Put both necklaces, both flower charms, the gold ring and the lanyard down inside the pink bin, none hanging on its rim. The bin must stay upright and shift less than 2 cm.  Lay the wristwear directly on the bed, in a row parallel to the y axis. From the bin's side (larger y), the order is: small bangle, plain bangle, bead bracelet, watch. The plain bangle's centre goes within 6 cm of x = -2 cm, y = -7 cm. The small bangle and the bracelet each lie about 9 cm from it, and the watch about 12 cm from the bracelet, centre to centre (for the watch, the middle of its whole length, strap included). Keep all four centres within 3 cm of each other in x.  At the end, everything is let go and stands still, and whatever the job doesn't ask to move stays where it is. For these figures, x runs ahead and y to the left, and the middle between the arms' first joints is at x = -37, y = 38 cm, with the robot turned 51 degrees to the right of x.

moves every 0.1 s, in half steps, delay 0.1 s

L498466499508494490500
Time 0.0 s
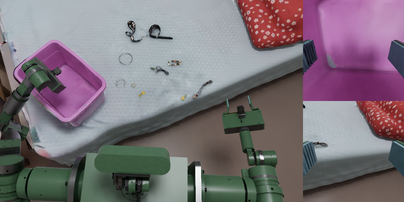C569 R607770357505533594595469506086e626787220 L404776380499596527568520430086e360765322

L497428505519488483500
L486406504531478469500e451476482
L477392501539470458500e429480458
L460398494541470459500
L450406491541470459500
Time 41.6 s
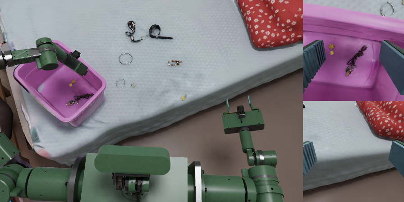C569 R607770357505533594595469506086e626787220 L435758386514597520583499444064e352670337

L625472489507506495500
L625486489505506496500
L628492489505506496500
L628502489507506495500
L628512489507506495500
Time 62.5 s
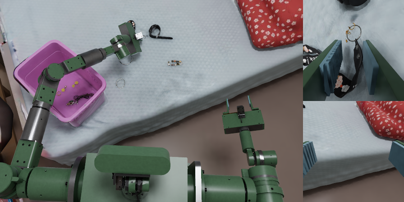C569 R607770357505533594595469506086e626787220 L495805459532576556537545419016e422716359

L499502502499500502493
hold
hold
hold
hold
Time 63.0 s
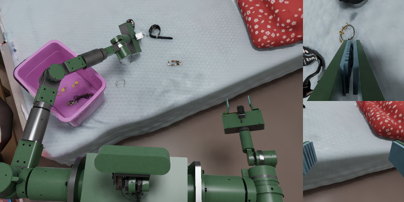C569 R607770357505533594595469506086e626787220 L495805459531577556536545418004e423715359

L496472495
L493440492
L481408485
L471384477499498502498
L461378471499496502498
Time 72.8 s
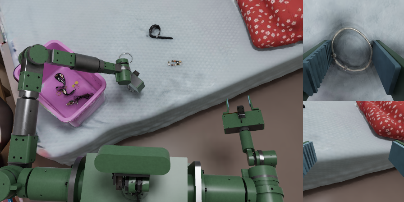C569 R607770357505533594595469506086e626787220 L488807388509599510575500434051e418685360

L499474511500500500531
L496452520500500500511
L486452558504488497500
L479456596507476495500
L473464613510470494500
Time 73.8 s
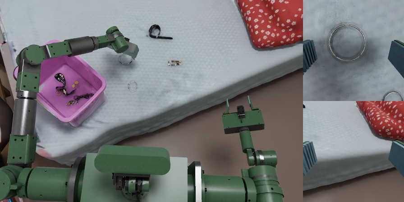C569 R607770357505533594595469506086e626787220 L479793428510597524592500462086e415687360

L497526514
L499508502
hold
hold
hold
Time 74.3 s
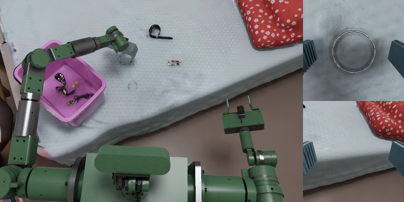C569 R607770357505533594595469506086e626787220 L478799431510597523593499462086e417694361

L500520496
L502542492
L501544494
L499538497
L501522498
L499512497
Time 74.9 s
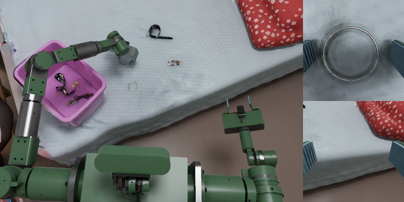C569 R607770357505533594595469506086e626787220 L479806430511597523592499462086e418698361

L500504500
hold
hold
hold
hold
L500502500500500500460
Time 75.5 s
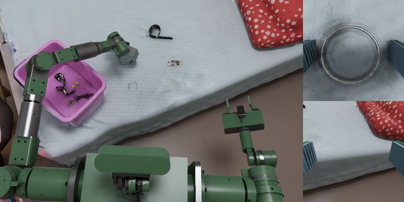C569 R607770357505533594595469506086e626787220 L479807430511597523592499462086e418699361

L500504500500500500460
L500502500500500500460
L500500500500500500460
L500500500500500500460
hold
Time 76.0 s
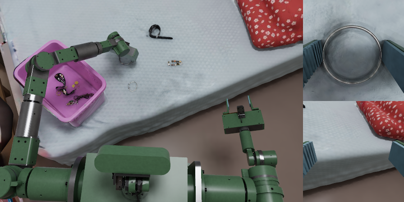C569 R607770357505533594595469506086e626787220 L479807430511597523592499462070e419698361

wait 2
L506478494
L511454488
L538462464
L563476444
L580490430
L586496424
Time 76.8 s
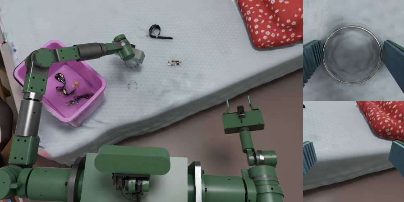C569 R607770357505533594595469506086e626787220 L489801420511597523593499463070e423691360

L572508432
L556518449
L532528472
L513532489
L504522497
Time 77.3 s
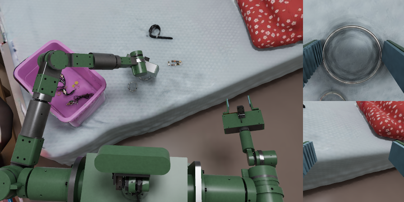C569 R607770357505533594595469506086e626787220 L504804407511597523592499461070e434688357

L501512498
hold
hold
hold
hold
R484482521495494497500 L500498500500500500517
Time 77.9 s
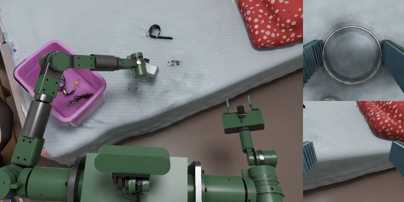C569 R607770357505533594595469506086e627787224 L504807407510597523592499462070e435690357

R469464540490488494500 L500498500500500500517
R447460571483476490500 L499474497500500500511
R429466595476466486500 L497450496
R424474604472460484500 L491420491
R423482606469456482500 L486398483
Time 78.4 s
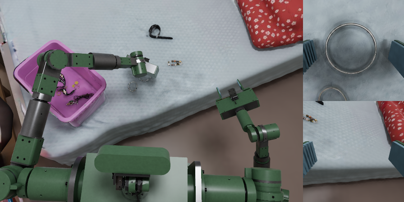C569 R593764374489550586588465532086e631790266 L503801405510597523592499461086e433685357

R421492600467454482500 L481390476
R421500596465454481500 L477390471
R422504591465454481500 L470396460
R423508590464454482500 L464404450
R419520588462454481500 L455426441
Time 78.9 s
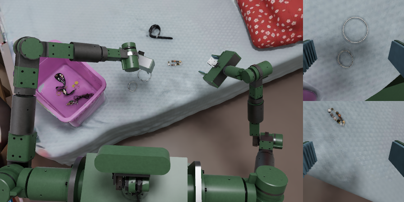C569 R572766400469579553557470577086e624772316 L497773396510597523592499462086e422663352

R414528585463452480500 L452446434
R413546575466456483500 L463466447
R412558568469460485500 L471484461
R422574546474468485500e387430554 L486494481
R427584528479474488500e380446531 L497498496
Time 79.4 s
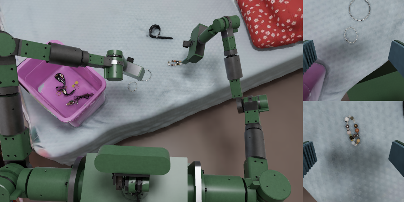C569 R550780420471595511516493599086e603748342 L487763382510597523592499461086e412649346

R449572513489486496500
R470554501
R489530499
R498508499
hold
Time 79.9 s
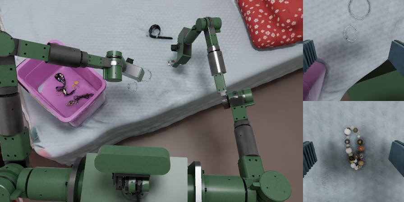C569 R541795422473596501507501600086e588744345 L487763381510597523592499461086e412649346

hold
hold
hold
R499530502501486498475
R501558503501472498475
R501554503498484499489
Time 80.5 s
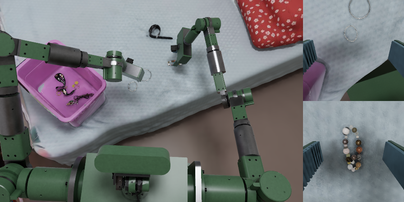C569 R541799423474597500499500600067e588743345 L487763381510597523592499461086e412649346

R500544500
R500524500
R500510500
R500504500
hold
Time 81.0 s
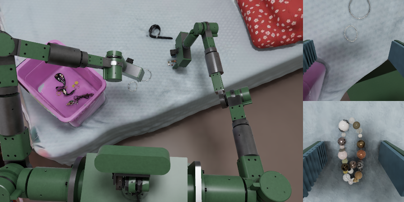C569 R542807423474597498495500600061e586743346 L487763381510597523592499461086e412649346

hold
hold
R500502500500500500460
R500504500500500500460
R500504500500500500460
R500502500500500500469
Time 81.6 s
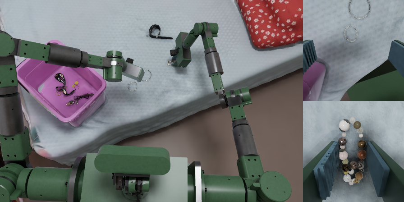C569 R541807423474597498495500600031e586743346 L487763381510597523592499461086e412649346

R500500500500500500469
R500500500500500500469
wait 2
R501478503
R503456504
R499454511500506500490
R493456517502512501490
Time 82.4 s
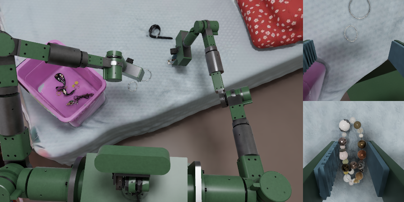C569 R542802424475597498496500600031e585742346 L487763381510597523592499461086e412649346

R455472511501524503490
R427488508500536500490
R411500496500542500490
R404510488500546500490e430524473
R425528483500530500490e442526472
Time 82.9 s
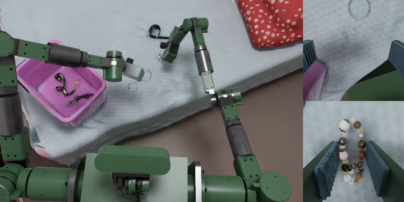C569 R526798425475597507527500596031e575741344 L487763381510597523592499461086e412649346

R447544480500512500490
R475538488
R491532495
R498520499
R500508500
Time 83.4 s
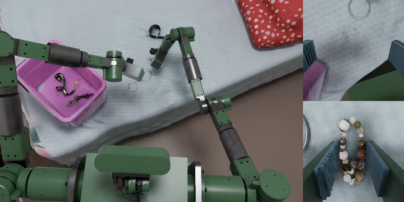C569 R516806422476597509537501593031e567746340 L487763381510597523592499461086e412649346

hold
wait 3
R500500500500500500540
R500498500500500500540
R499472502500502500535
R500446504500502500516
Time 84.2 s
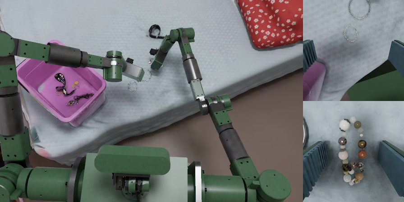C569 R517806422476597509537501593067e567747339 L487763381510597523592499461086e412649346

R500414516510512508500
R501392528516524516500
R503398548522534522500
R508406568528540525500
R511430586528542527500
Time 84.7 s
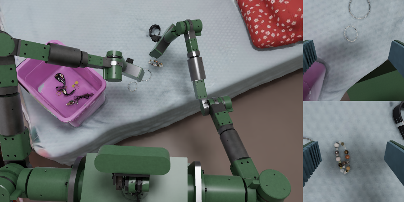C569 R516782431468590528556494583075e568748339 L487763381510597523592499461086e412649346

R514454599528542527500
R513474608527542526500
R511488612527542526500
R502510607525538525500
R497524599522534522500
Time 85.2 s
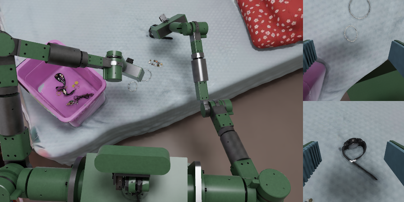C569 R520773460466569564586495551075e569750338 L487763381510597523592499461086e412649346

R482544561516524516500
R471560527510516510500
R476556507506508506500
R485552494
R494530494
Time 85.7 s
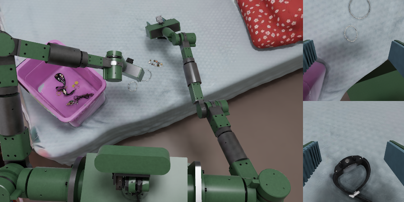C569 R515786471471557577594501535075e565750337 L487763381510597523592499461086e412649346

R500506500
hold
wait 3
R500520500500502500511
R500542500500502500511
R500552500
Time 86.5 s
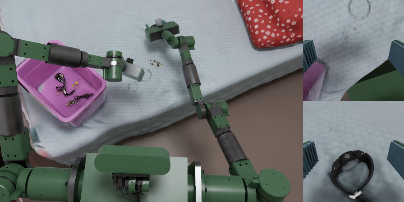C569 R515791471471557577594500534084e565751336 L487763381510597523592499461086e412649346

R500554500
R502542501
R500530500
R500516500
R502508501
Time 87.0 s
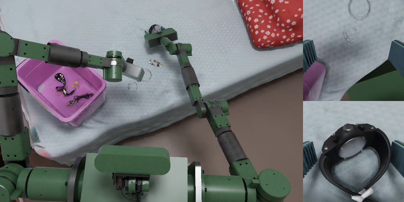C569 R514803470471558577594500535085e565750337 L487763381510597523592499461086e412649346

hold
hold
hold
hold
R498500499500500500460
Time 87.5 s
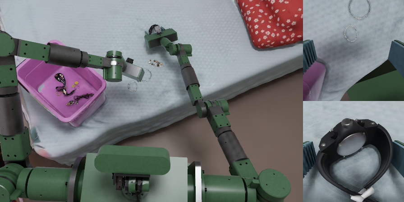C569 R514804470471557577594500535085e565749337 L487763381510597523592499461086e412649346

R500500500500500500460
R500500500500500500460
R498500499500500500460
R500500500500500500460
R500500500500500500460
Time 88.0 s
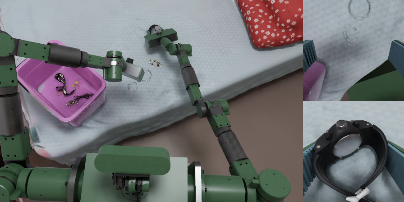C569 R514803471471557577594500535066e565750337 L487763381510597523592499461086e412649346

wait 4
R503480495
R507458492
R523468471
R536480451
R549500433
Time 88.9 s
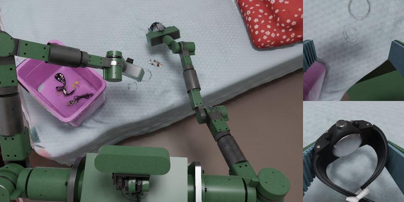C569 R518795467471557577594501535066e566758331 L487763381510597523592499461086e412649346

R556506424
R548522435
R535534449
R520534472
R508534490
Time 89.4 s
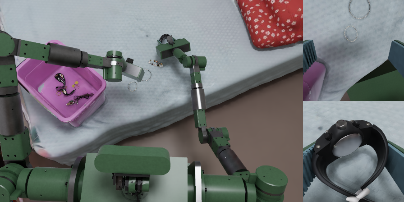C569 R529799451471557577594501534066e570775316 L487763381510597523592499461086e412649346

R502520497
R499510497
Re510500503
Re510500506
hold
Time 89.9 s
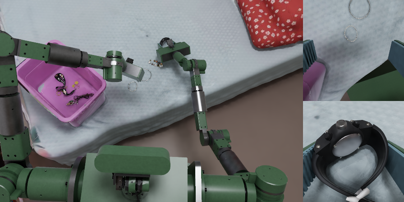C569 R530803450471557577594501535066e572777315 L487763381510597523592499461086e412649346

hold
hold
R500498500500500500520
R500498500500500500520
R502474501500500500514
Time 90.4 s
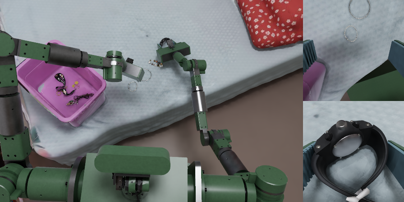C569 R530803450471557577594501535078e572777315 L487763381510597523592499461086e412649346

R502450501
R503420490
R504398480
R511410460
R518430443
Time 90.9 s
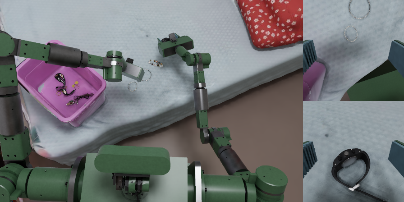C569 R531784447472557577594500535085e572776316 L487763381510597523592499461086e412649346

R519464446
R515486453
R509498475
R503502495e509502500
hold
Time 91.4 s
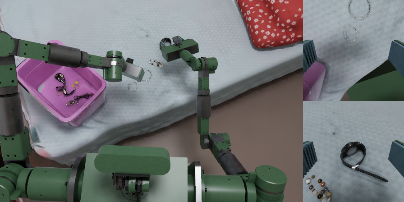C569 R534777436471557577594500535085e572780312 L487763381510597523592499461086e412649346

hold
hold
hold
hold
hold
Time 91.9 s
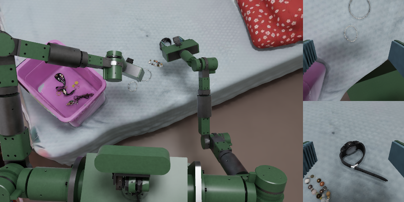C569 R535777436472557577594500534085e573780312 L487763381510597523592499461086e412649346

hold
hold
hold
hold
hold
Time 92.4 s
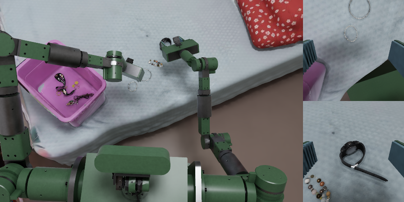C569 R535777436471557577594500534085e573780312 L487763381510597523592499461086e412649346

hold
hold
hold
